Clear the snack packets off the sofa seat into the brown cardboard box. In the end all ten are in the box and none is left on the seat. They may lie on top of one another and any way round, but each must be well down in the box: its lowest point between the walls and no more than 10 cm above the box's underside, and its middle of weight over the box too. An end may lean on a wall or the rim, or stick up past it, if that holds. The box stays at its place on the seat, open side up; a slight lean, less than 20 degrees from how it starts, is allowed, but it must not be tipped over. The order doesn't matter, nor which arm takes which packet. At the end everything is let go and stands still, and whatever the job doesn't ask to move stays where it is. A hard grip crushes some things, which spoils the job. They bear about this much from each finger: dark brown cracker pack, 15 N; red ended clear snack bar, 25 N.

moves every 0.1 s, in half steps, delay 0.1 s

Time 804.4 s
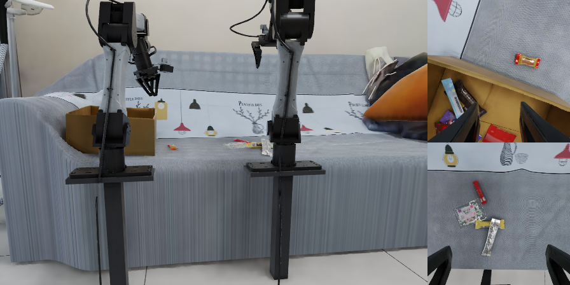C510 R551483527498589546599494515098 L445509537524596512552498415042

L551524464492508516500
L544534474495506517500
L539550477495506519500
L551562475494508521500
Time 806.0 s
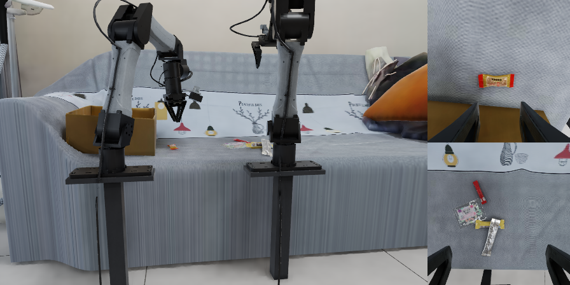C510 R551483527498589546599494515098 L467532525508600500533498406042

L502548501498500510500
L501554498496498509500
L500556496496498509500
L500550496496498509500
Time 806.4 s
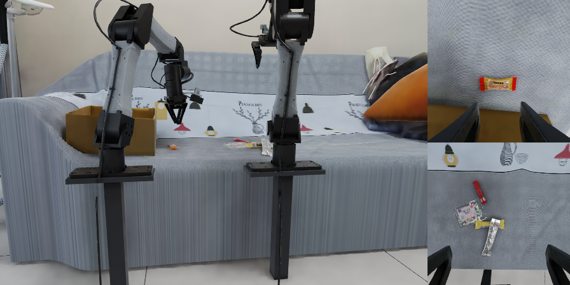C510 R551483527498589546599494515098 L468534526508600502533499406042

L500544496496500509500
L499540497496498509500
L499540497494498510500
L498540495494498510500
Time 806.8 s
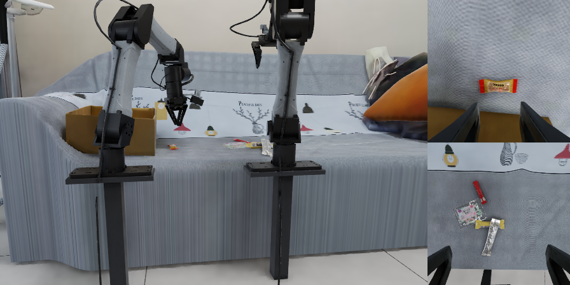C510 R551483527498589546599494515098 L468535526508600502533499406042

L498538495494498510500
L498534495494498509500
L497522497498498506500
L497510501
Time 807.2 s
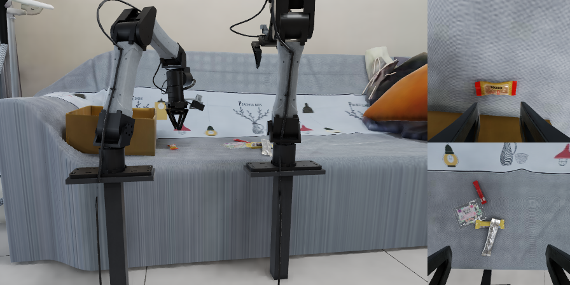C510 R551483527498589546599494515098 L468539525504600500533498406042

hold
hold
hold
hold
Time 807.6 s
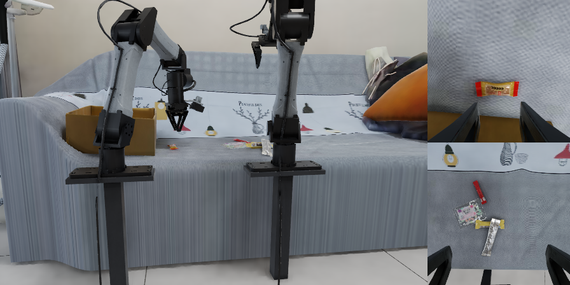C510 R551483527498589546599494515098 L468540525503600500534499406042

hold
L486512497496504511540
L474526496492506520540
L472542495491506524532
L474548494491506524512
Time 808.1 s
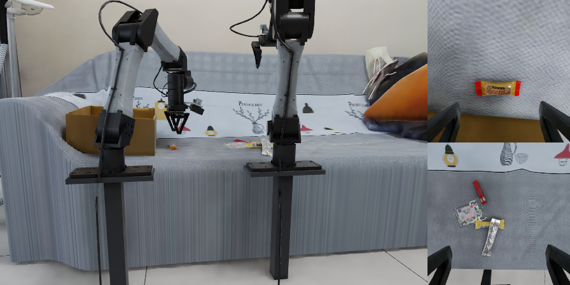C510 R551483527498589546599494515098 L466543525499600499534499406083

L481546495493506517506
L487542495496506511500
L492538499500504506500
L495524502
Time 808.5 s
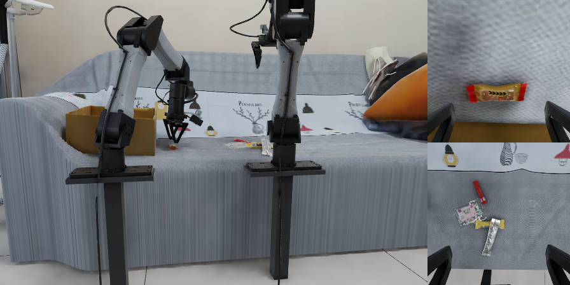C510 R551483527498589546599494515098 L464550524491599494533498405092

L499520504
L499518504
L497522501
L496524499
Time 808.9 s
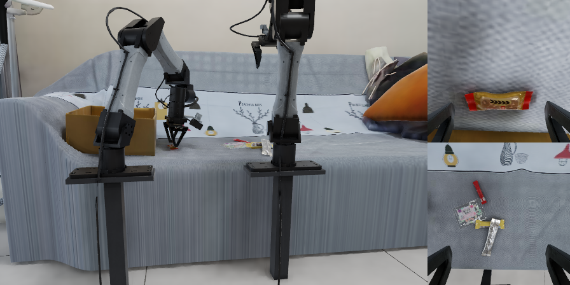C510 R551483527498589546599494515098 L463553525490599496532499405092

L498522499
L498520499
L498514499
L498510499
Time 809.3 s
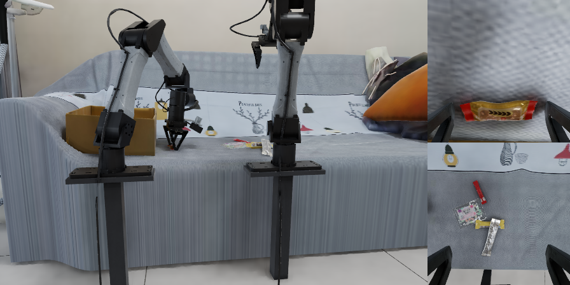C510 R551483527498589546599494515098 L463556525490599496532499405092

L498506499
L497504497
L497504497
L497504497
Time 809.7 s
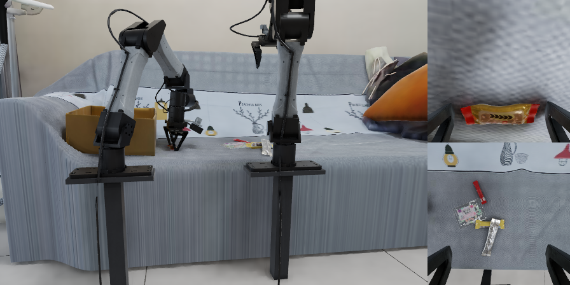C510 R551483527498589546599494515098 L463557525490599496532499405092

L497504497
L497502497
L497502497
L499502497
L499502497
L499502497
L499502497
L499502497
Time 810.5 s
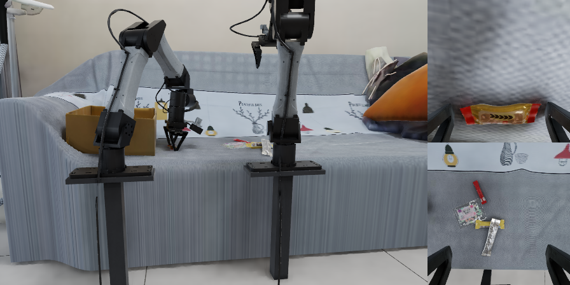C510 R551483527498589546599494515098 L463557525490599496531500405092

hold
hold
L499502497
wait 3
L499502497498500499495
L499500497498500499495
L499500497498500499495
L499500497498500499495
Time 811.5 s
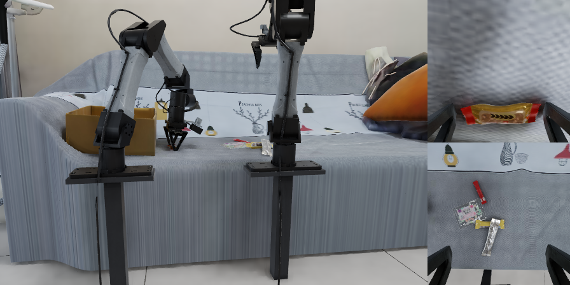C510 R551483527498589546599494515098 L463557525489599496531500405088

L500500496498498499495
L500500496498498499495
L500502496498498499495
L500500496498498499495
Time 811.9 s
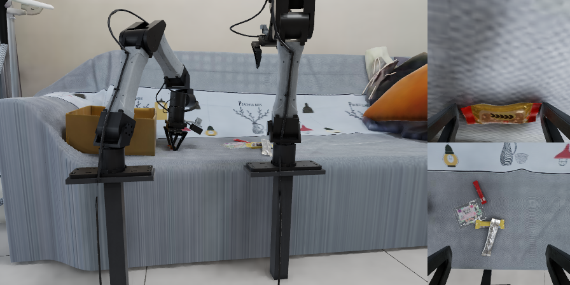C510 R551483527498589546599494515098 L463557525489599496530500405082

L500502496498498499495
L501502496498498499495
L501500496498498499495
L501500496498498499495
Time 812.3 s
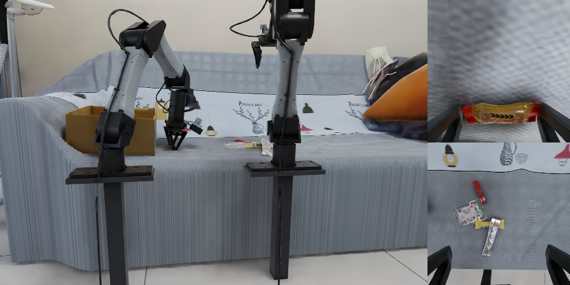C510 R551483527498589546599494515098 L463557525489599496530500405075

L501502496498498499495
L501500496498498499495
L501500496498498499495
L501500496498498499495
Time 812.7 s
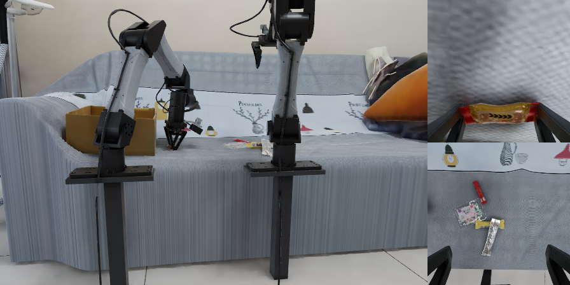C510 R551483527498589546599494515098 L463557525489599496530500405069

hold
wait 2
L507486498
L513470499
L523442501499500497500
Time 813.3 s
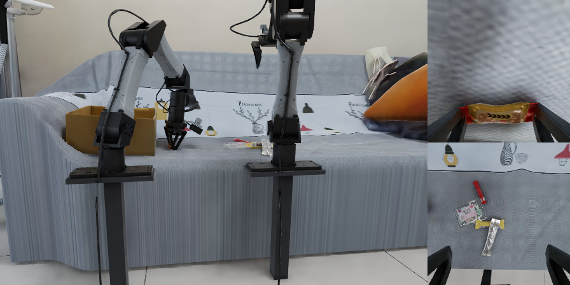C510 R551483527498589546599494515098 L463557525489599496530499405067

L533416504503500497500
L540380513511500494500
L538358513514498492500
L522336509516498491500
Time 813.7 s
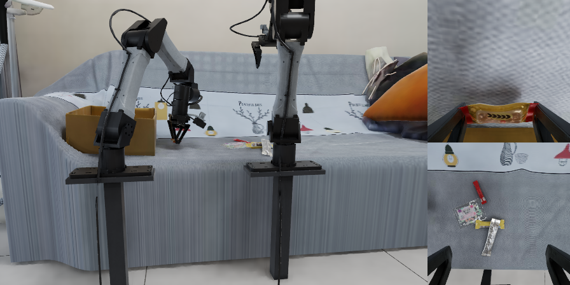C510 R551483527498589546599494515098 L467549526488599494528498404067

L507318505518498492500
L499352497516498491500
L473354492518498492500
L446358485518500492500
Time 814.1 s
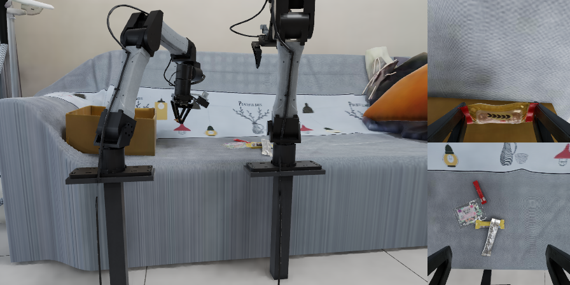C510 R551483527498589546599494515098 L469532528490599499527502404067

L426366491521502491500
L413376496523504490500
L412394494523506492500
L444420495520508493500
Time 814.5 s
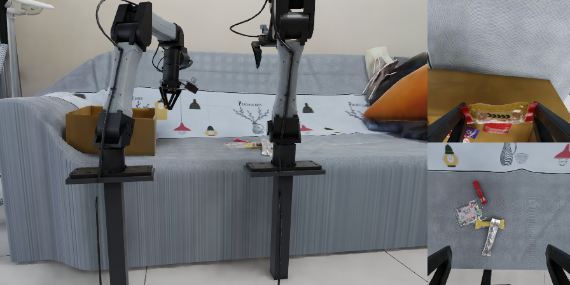C510 R551483527498589546599494515098 L457519527491600502529504404067

L445436493520510493500
L436444492523510492500
L417448491525508491500
L437450501527506491500
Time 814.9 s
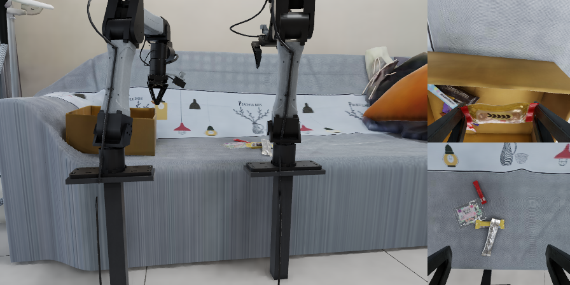C510 R551483527498589546599494515098 L446516525492600502527504404067

L443458510529508492500
L442468512529510492500
L427474510531510493500
L441466513530508495500
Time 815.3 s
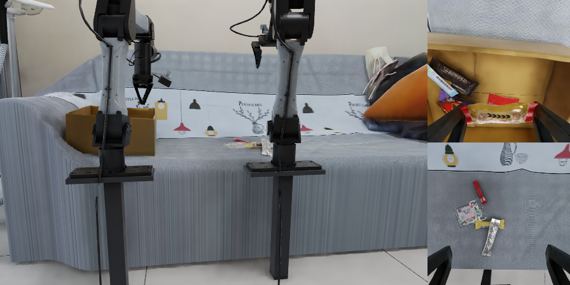C510 R551483527498589546599494515098 L435516523495600504527505404067

L446468518534510496500
L444476517534512494500
L428486513534510494500
L441476518533508498500
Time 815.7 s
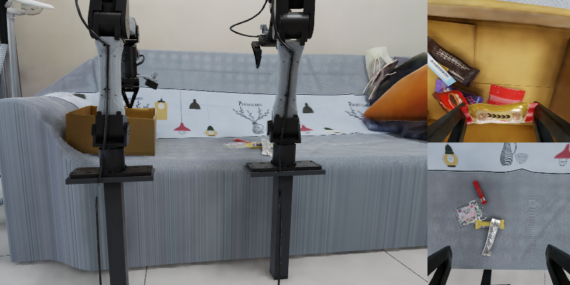C510 R551483527498589546599494515098 L424519521498600507527507404067

L446480522535510499500
L446486524535512499500
L433496519535510499500
L442484522533508502500
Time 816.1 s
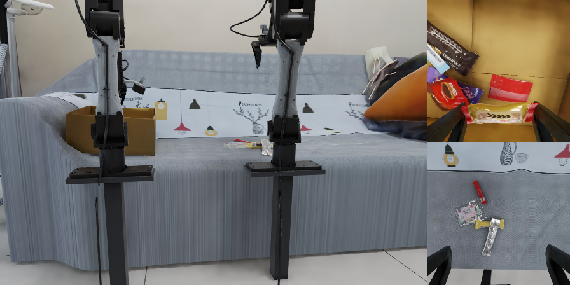C510 R551483527498589546599494515098 L414524520502599510526510404067

L449490525535510503500
L450500528535510503500
L444510523533508504500
L449496527532506506500
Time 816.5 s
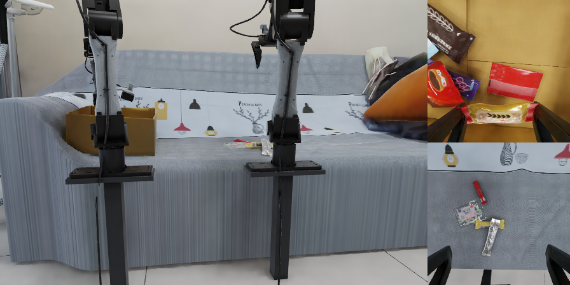C510 R551483527498589546599494515098 L406531518504599514525513404067

L463496533531508508500
L474500535528508506500
L476506529524506505500
L476502529524504505500
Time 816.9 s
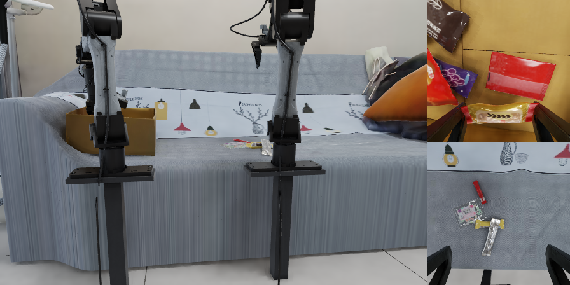C510 R551483527498589546599494515098 L401536518504598519523517404067

L478502528522502504500
L481498527520502504500
L480494529519502505500
L481492527519502505500
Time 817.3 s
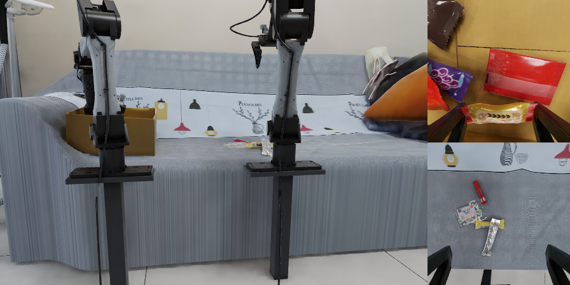C510 R551483527498589546599494515098 L400540519505598521522519404067

L482494525517502505500
L482494523517502505500
L484490524517500505500
L486484525517500505500
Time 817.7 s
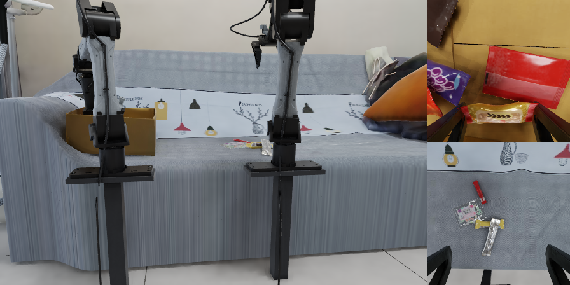C510 R551483527498589546599494515098 L399542519504598521522520404067

L486478525517500505500
L486476525516500504500
L489476523516500504500
L489476522516500504500
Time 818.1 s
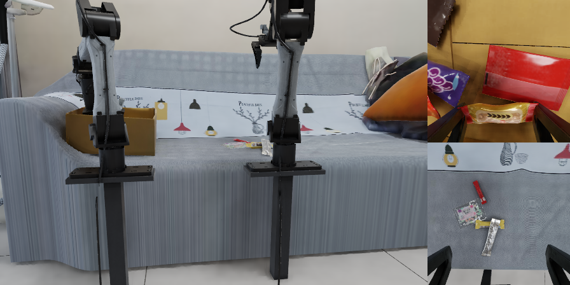C510 R551483527498589546599494515098 L399543519504597522522521405067

L489478522516500504500
L492478516512500503500
L494480510509500504500
L497482507507500503500
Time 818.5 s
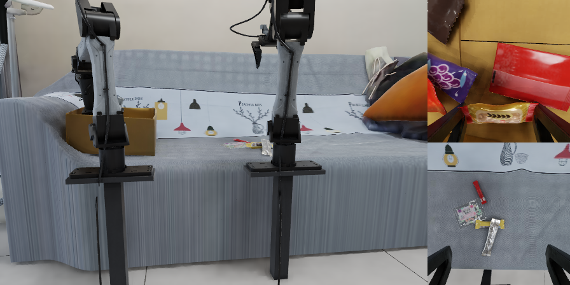C510 R551483527498589546599494515098 L398543521504597525522524405067

L498484506506500502500
L499486504
L500492500
hold
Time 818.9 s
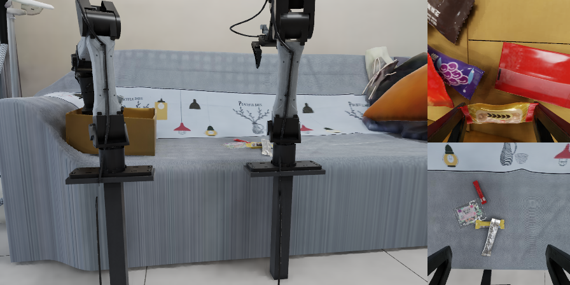C510 R551483527498589546599494515098 L397541522503596528522527406067

hold
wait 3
R499514497500500500460 L497498501500500500524
R497528492500500500460 L497498501500500500524
R494552487496504500473 L497500501500500500514
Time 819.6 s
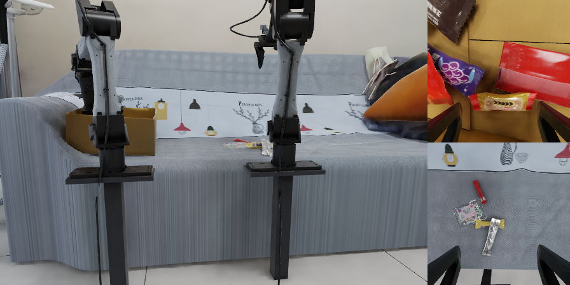C510 R551485527498589545599495515070 L397541522503596528522527406083

R492560486498506499494
R492566488498512499500 L499486502
R493572491497516501500 L500474500
R497558497498516499500 L501472498
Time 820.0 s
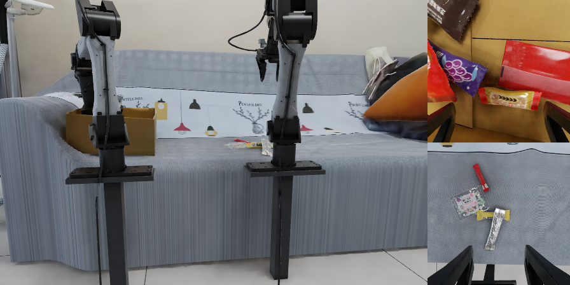C510 R549497522497592538599497514054 L397539522503596529521528406090

R499560497498518499500 L506470490498492495500
R499564497496520499500 L508468484499486491500
R498568493494520498500 L507466481500482489500
R500572494494522498500 L507460481501474486500
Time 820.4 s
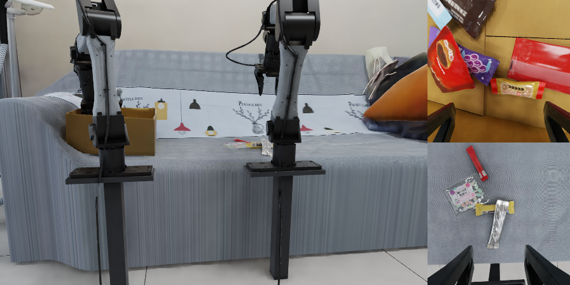C510 R548509519499595531600498508054 L396534523502595532523531408090

R500574496494522498500 L507456481501470481500
R500572496494522498500 L507458481502468479500
R499572497494522498500 L508458480502464479500
R501576498494522498500 L511458478502462477500
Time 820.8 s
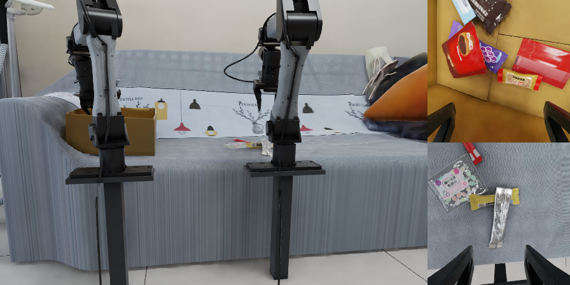C510 R547522516502597524600498501054 L395526522502593536535533412090

R501576498494520500500 L511460478502464477500
R500582500494518500500 L509458478503462475500
R501586503494516498500 L509460478503462475500
R500586504494514498500 L508464480503462475500
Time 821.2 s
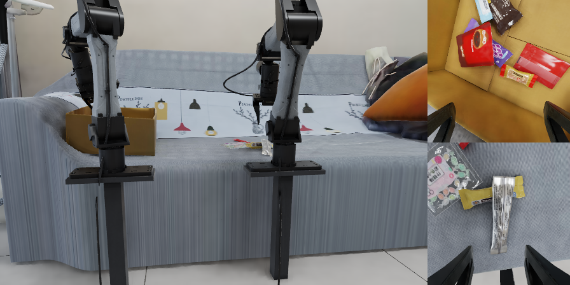C510 R546534514503598518600499493054 L395518520503591540550533420090

R502556507499510497500 L509458478506458474500
R502526511503508497500 L508452475506454472500
R502506511506504496500 L506446472509450471500
R502506505 L506442472510448469500
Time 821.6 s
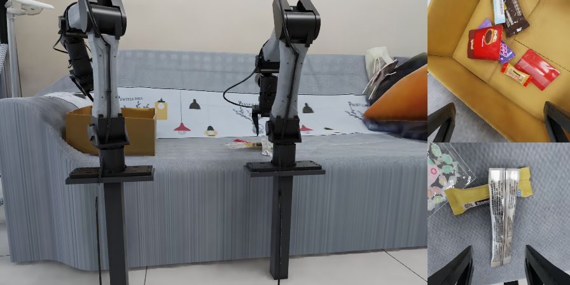C510 R546542514503599516599499489054 L395510517503589546567532433090

R504506500 L507446471511446468500
R506508496 L505448470511446466500
R504506495 L505450470511446466500
R503506497 L503450471511448466500
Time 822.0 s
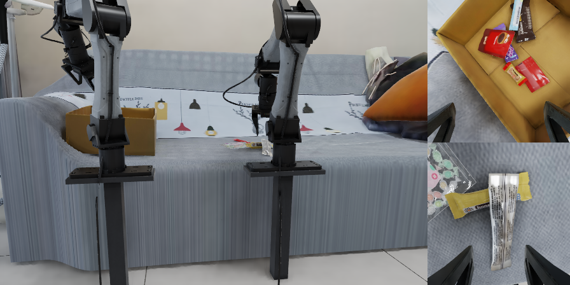C510 R546543515504598517599498489054 L394500513501585552584528454090

R501502498 L503448471511448468500
L503448469511448466500
L502446467511448466500
L503446465511448466500
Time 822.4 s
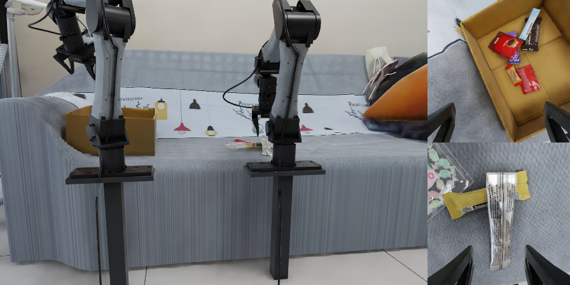C510 R546543515505598517599497488054 L393491508496581558595520478090

L502446462511448466500
L502450462511452468500
L503464471506462472500
L505472476505472476500
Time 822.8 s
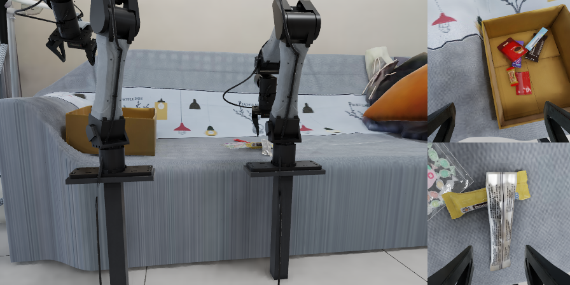C510 R546543515505598517599497488054 L392480503490578562599511502090

L504480480504480480500
L501484481502484484500
L501486486501486486500
L502490490501490486500
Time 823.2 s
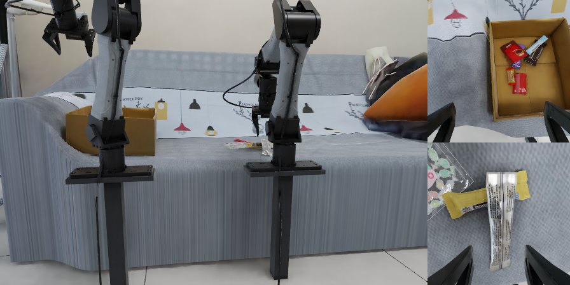C510 R546543515505598517599497488054 L392475499488576563599505512090

L499494491501490487500
L497496492501490487500
L496498494501492487500
L495496496501492487500
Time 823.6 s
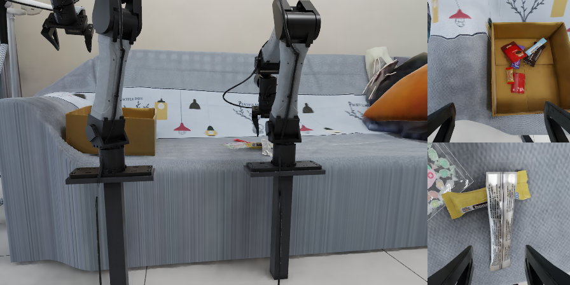C510 R546543515505598517599497488054 L392472496487576564599504516090

L496502500499494487500
L496510505498496489500
L493516508498496489500
L491516507498496489500
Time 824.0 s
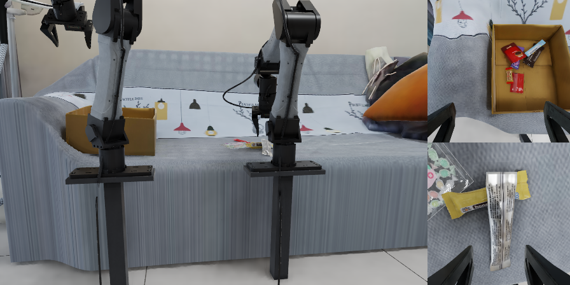C510 R546543515505598517599497488054 L392470495487575565599503517090

L491516507498496489500
L490516509498496489500
L493514508497496490500
L496510505498498493500
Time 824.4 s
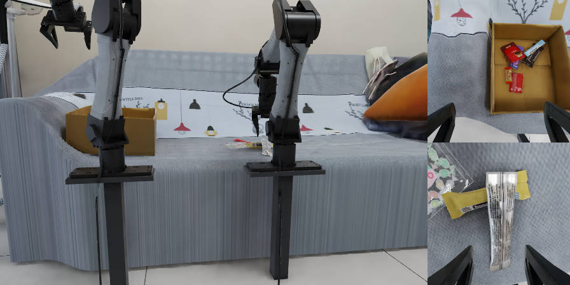C510 R546543515505598517599497488054 L392471496488576564598500518090

L499504502
hold
hold
R503504503
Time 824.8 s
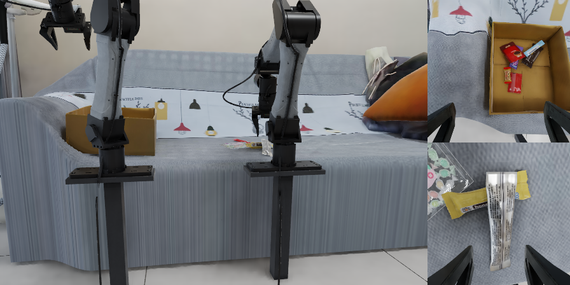C510 R546543515505598517599497488054 L391472496489576564598498519090

R504510506
R505510509
R506510511502502501500
R507510516
R505510515
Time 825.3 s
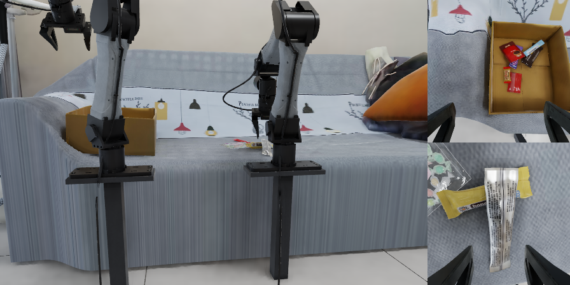C510 R546545514505599515599496488054 L391472496490577564598498519090

R505512515
R505512515
R505510515
R506512513
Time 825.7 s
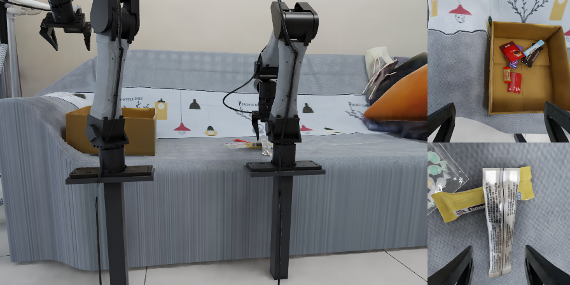C510 R547547515506599514599496488054 L391472496490577563598497519090

R506512513
R506510513
R504512512
R503512514
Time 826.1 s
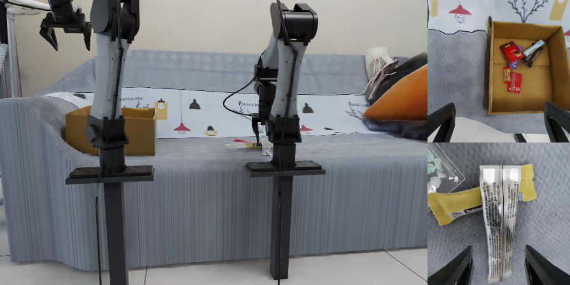C510 R547549515506599514599496488054 L391472496490577563598497519090

R504512512
R504512512
R503512514
R504510512
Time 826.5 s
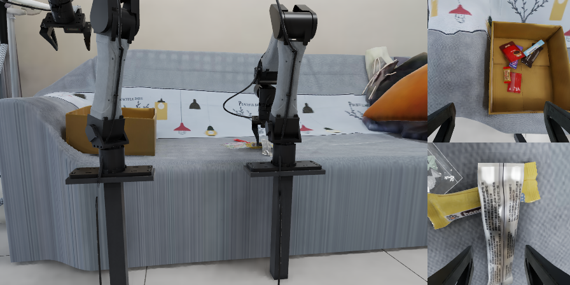C510 R547552515506599514599496488054 L391472496490577563598497519090

R503512514
R503512514
R503510514
R504510512
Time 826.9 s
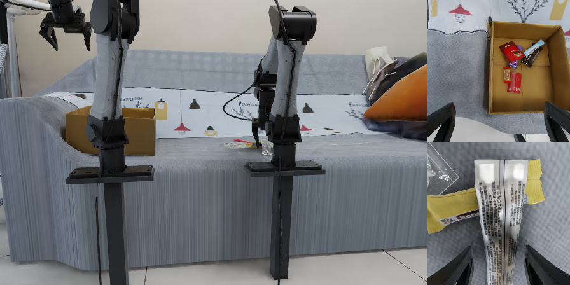C510 R547554515506599514599496488054 L391472496490577563598497519090

R503510514
R504512512
R504512512
R505510510
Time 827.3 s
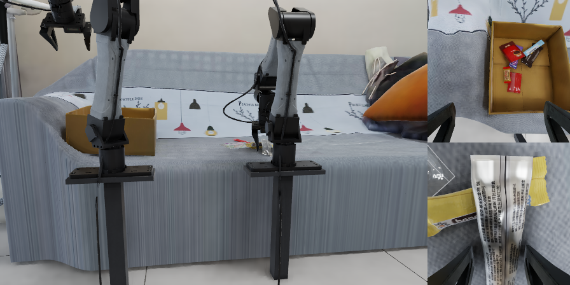C510 R547556515506599514599496488054 L391472496490577563598497519090

R503510510
R500500500500500500500
hold
R500498500
R503496499
R503494499
R502492501
R502490501
R502488501
R504486501
R503486499
R502486501502500501495
R504488501502500501495
R504486501502500501491
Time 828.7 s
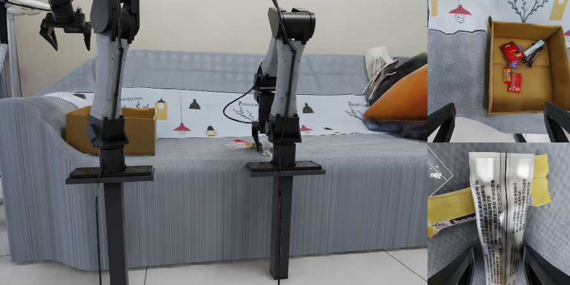C510 R547557514505599514599496488051 L391472496490577563598497519090

R504486501502500501491
R502486501502500501491
R502486501502500501491
R501488503502500501491
